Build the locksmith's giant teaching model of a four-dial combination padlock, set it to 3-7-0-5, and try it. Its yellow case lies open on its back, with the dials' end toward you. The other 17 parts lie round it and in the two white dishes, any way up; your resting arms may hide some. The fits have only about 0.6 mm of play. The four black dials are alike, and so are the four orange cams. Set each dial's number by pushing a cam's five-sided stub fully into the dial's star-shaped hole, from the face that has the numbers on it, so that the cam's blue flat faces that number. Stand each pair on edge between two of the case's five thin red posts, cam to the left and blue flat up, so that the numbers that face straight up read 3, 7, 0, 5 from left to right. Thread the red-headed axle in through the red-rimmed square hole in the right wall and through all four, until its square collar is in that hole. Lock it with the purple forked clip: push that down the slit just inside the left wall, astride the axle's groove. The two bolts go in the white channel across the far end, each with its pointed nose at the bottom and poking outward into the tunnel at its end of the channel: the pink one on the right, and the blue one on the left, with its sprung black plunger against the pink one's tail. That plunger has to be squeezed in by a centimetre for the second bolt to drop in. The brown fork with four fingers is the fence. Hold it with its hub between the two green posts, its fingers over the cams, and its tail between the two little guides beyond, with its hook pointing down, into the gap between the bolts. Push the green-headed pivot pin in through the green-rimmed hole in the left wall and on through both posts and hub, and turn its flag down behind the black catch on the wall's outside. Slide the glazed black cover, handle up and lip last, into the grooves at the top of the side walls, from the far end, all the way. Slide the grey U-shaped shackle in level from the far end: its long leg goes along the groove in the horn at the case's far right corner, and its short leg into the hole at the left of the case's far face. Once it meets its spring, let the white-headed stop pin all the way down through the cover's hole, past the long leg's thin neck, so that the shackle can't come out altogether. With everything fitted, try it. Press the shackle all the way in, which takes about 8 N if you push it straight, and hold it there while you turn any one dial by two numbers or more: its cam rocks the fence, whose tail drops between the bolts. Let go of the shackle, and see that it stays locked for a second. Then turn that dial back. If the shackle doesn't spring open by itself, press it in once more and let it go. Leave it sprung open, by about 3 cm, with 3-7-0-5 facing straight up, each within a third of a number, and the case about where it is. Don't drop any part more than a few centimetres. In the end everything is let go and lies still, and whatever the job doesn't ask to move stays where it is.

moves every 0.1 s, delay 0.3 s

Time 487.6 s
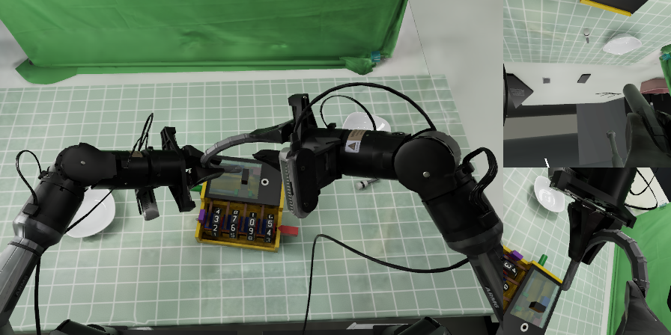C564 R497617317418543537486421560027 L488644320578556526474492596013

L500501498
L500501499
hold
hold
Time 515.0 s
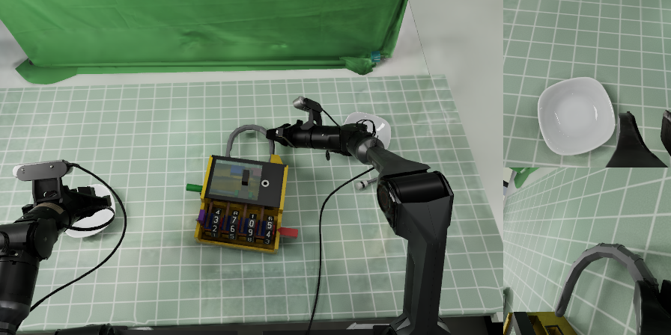C564 R510706380427554542568567530013 L416670319492578563599503510026

R499496499
R499497499
R499496499
R499497499
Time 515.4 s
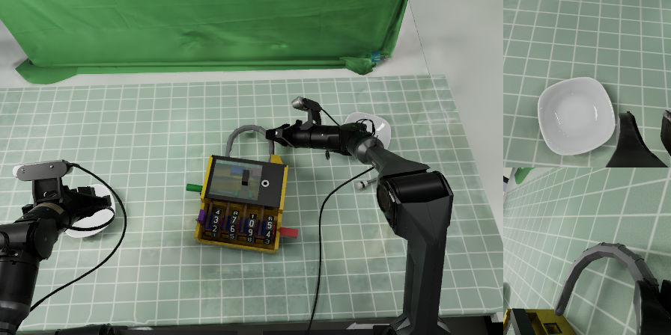C564 R509706380427554542568566532013 L416670319492578563599503510026

R498497495
R498498491
R498498488499499500490
R498498487
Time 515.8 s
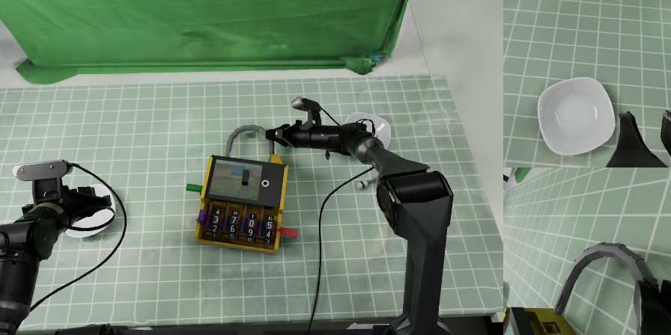C564 R509706380427554542568566533013 L416670319492578563599503510026

R498498488501500500490
R498498488
R498498488
R496498487
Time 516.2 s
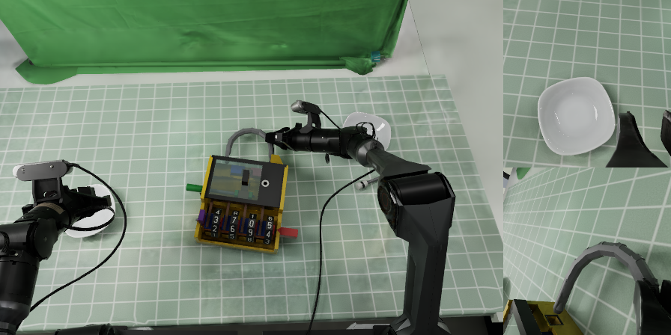C564 R509706376427554542568566533013 L416670319492578563599503510026

R495498489
R494498490500497499490
R494498491500497499490
R494498491500497499490
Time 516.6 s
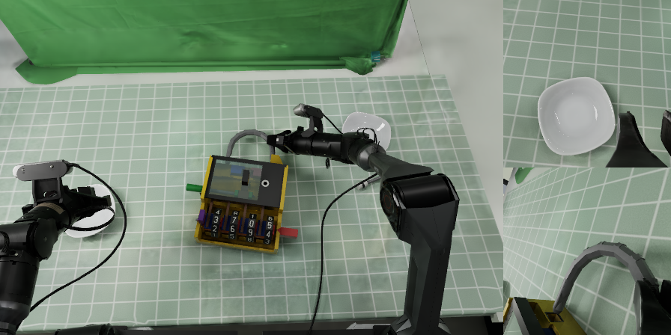C564 R510706375428554545569566531013 L416670319492578563599503510026

R494498491500497500490
R494498492500497500490
R494498492500497500490
R494498493500497500490
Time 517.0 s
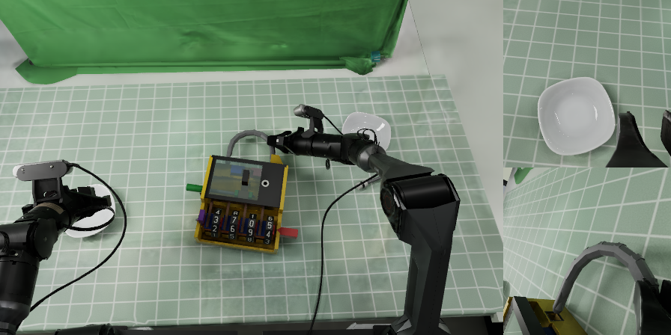C564 R510706375429554545569565531013 L416670319492578563599503510026

R494498493500497500490
R496500495499498500490
R497501497
R498501498
R499502499498499499490
R500504501
R500504501
R500503501
R500503500
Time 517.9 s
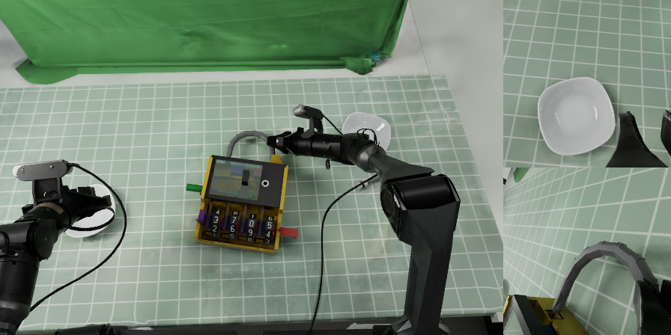C564 R510706375429555544569565531013 L416670319492578563599503510026

R500503500
R499503498
R499503495
R498502493
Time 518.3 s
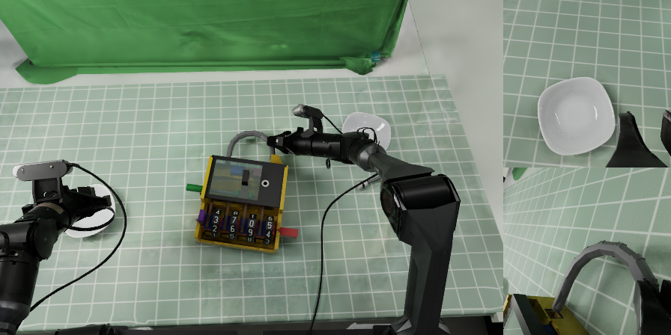C564 R510706375429555544570565531013 L416670319492578563599503510026

R498503490
R497503488
R497503489
R498503489
R497503489
R497503491
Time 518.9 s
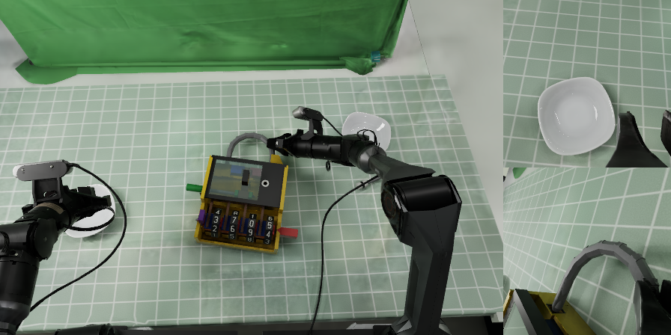C564 R510706372429555543569565531013 L416670319492578563599503510026

R497503492
R496503493
R496503493
R496503493
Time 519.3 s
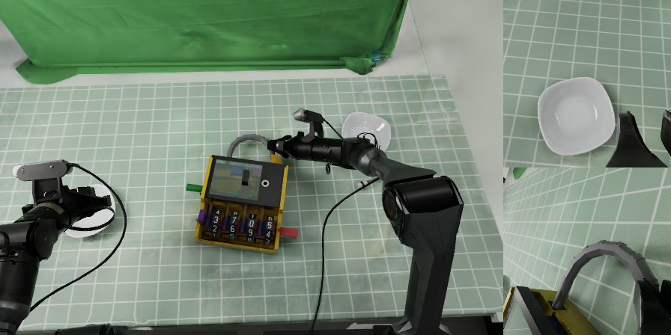C564 R510706372429555544570565530013 L416670319492578563599503510026

R496503493
R496503493
R496503493
R499503496499500499490
R502504499
R502504499499500499515
R501504498499500499515
R501503498499500499512
R504506501498503499500
R505507502497504499500
R505507502497503499500
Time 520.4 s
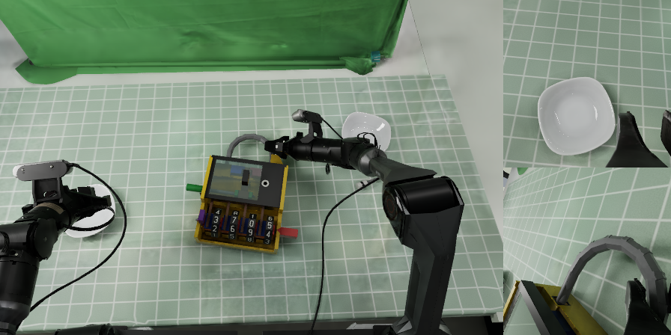C564 R509705371428554543569564534027 L416670319492578563599503510026

R505507502497503499500
R510502499497503499500
R516496495498502499500
R525489489
R532483487
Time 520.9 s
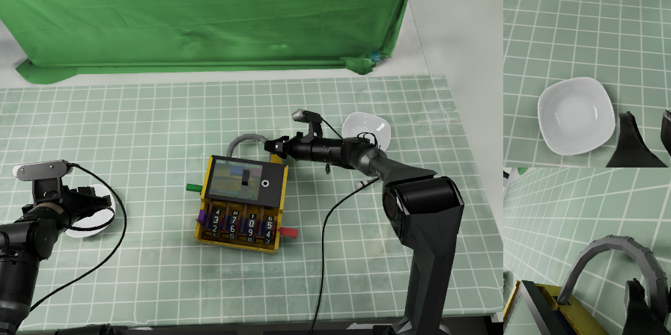C564 R510705371428555543569565532027 L416670319492578563599503510026

R526487492
R517493499
R508498502
R506500503
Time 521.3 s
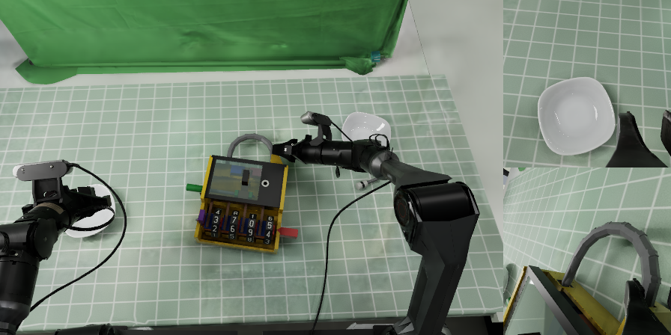C564 R515702366428556541569565532027 L416670319492578563599503510026

R506500504
R505500503
R504500503
R502500502
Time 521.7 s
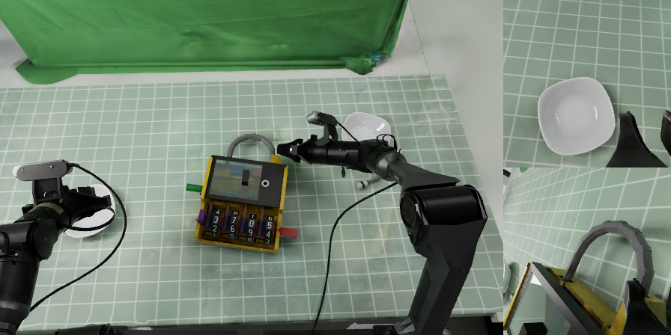C564 R517701366428556542569565532027 L416670319492578563599503510026

hold
hold
hold
R505500499498505498508
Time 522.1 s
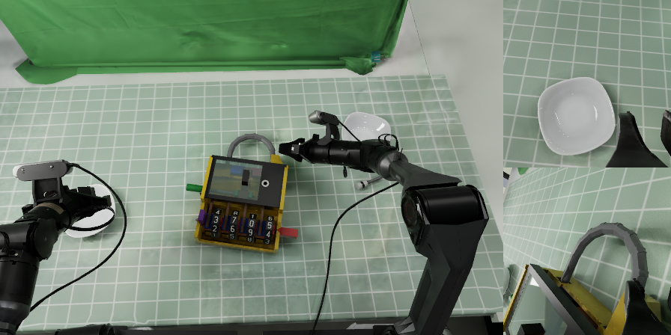C564 R518701366429556542569565531027 L416670319492578563599503510026

R509501497496509496508
R515502494493515494505
R518503492492518492500
R520503491491520492500
R520503490490520491500
R521503490490520491500
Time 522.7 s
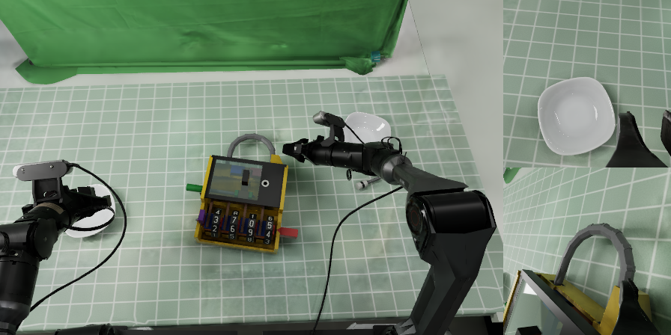C564 R524701365438562548576562518035 L416670319492578563599503510026

R522504489490520491500
R523504489490520491500
R524504490490521490500
R524503490490521490500
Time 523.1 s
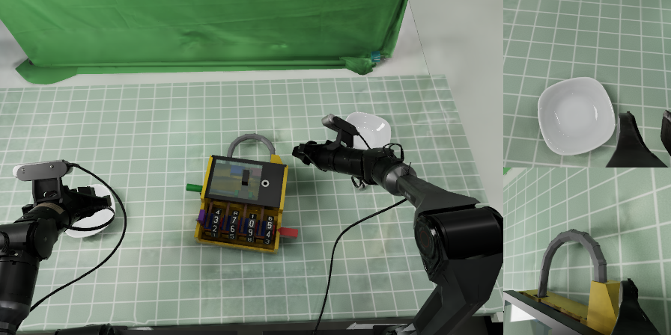C564 R531701362456573553583555493035 L416670319492578563599503510026

R524502491491521490500
R523503490491520490500
R523502490492520491500
R523501491492520491500
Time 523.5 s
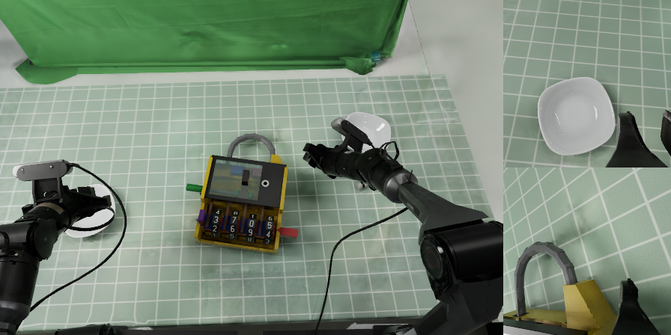C564 R538702358473582551584546471035 L416670319492578563599503510026

R522500491492520491500
R522499491491520490500
R521498492492520490500
R521498492492520491500
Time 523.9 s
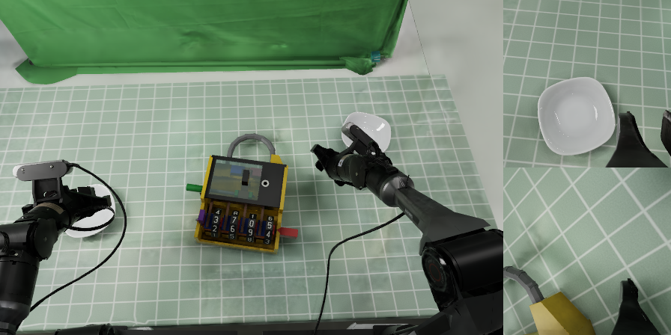C564 R548704353496590543578530445035 L416670319492578563599503510026

R521499491492520491500
R521500491491520491500
R521502491491519491500
R514503493493513493500
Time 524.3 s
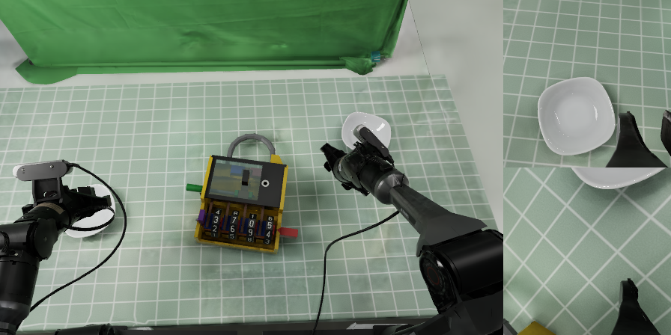C564 R556702349515593534565516426035 L416670319492578563599503510026

R512504494493510494500
R510504495494509494500
R510504495494509494500
R509504496495509495500
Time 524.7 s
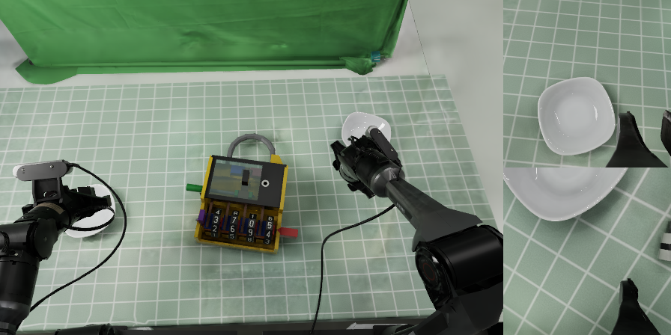C564 R562702346526594524553507415035 L416670319492578563599503510026

R505503498496505496500
R505503498497505497500
R506503498497505496500
R507504498496506496500
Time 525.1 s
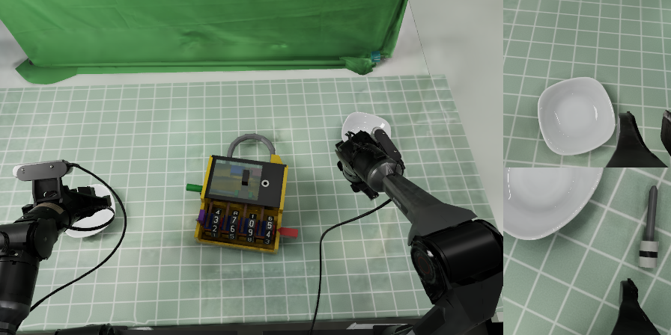C564 R566702344533593515544499410035 L416670319492578563599503510026

R507504498496506496500
R505503499497503497500
R503503500498502498500
R502503501
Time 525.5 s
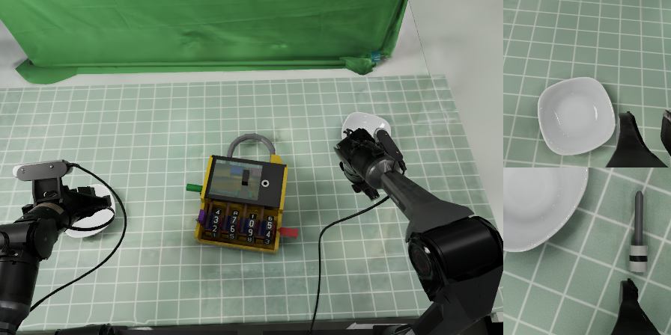C564 R568702343536593510538495408035 L416670319492577563599503510026

R502503502
R501504502
R501504502
R501503501
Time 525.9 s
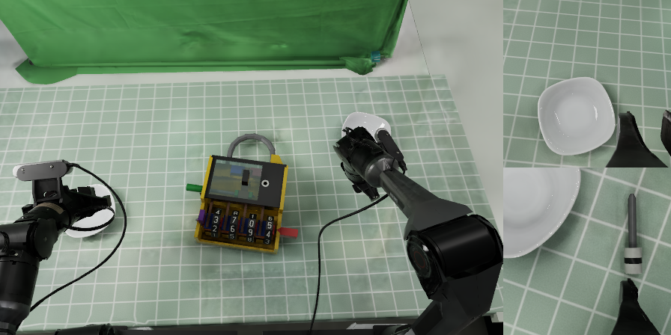C564 R568702342537593509537494407035 L416670319492578563599503510026

hold
hold
hold
hold
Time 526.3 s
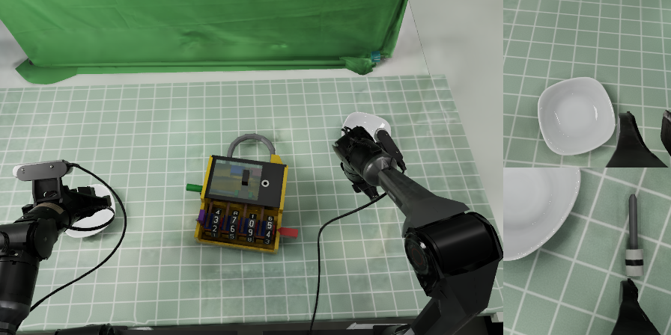C564 R568703342538592508537493407035 L416670319492577563599503510026

R502506501
R503513503501499500500
R505518504
R506520503
R505520502
R503514500
R502511499
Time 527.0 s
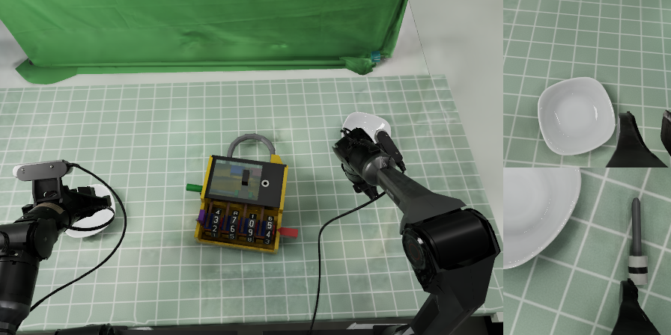C564 R570706344538592508537493407035 L416670319492577563599503510026

R502510499
R503512499
R503512499499499501500
R502509499
